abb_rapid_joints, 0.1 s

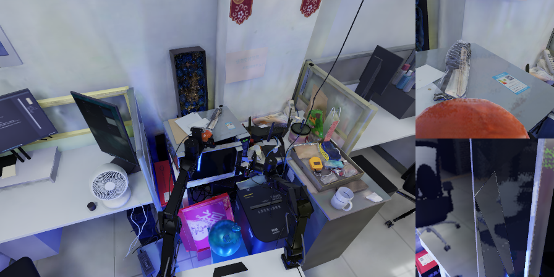R joints 1 104 64 40 -54 2, 485 -162 186, 59 81 -2, 81 -59 -4, 64. L joints -26 121 132 -14 5 -8, 559 10 353, 84 -53 -9, -52 -84 17, 69. Camera -280 175 1167, 70 -15 -70, -20 -98 0
T_ROB_R: MoveAbsJ [1.0,103.8,64.5,39.9,-53.8,1.5], vmax, fine, tool0;
T_ROB_R: g_MoveTo 64.3;
T_ROB_L: MoveAbsJ [-26.4,120.8,131.6,-13.6,5.0,-7.8], vmax, fine, tool0;
T_ROB_L: g_MoveTo 68.8;

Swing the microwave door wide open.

T_ROB_R: MoveAbsJ [5.0,90.7,50.0,42.5,-46.9,0.6], vmax, fine, tool0;
T_ROB_R: g_MoveTo 63.2;
T_ROB_L: MoveAbsJ [-26.5,115.7,123.9,-10.0,11.5,-15.3], vmax, fine, tool0;
T_ROB_L: g_MoveTo 27.8;
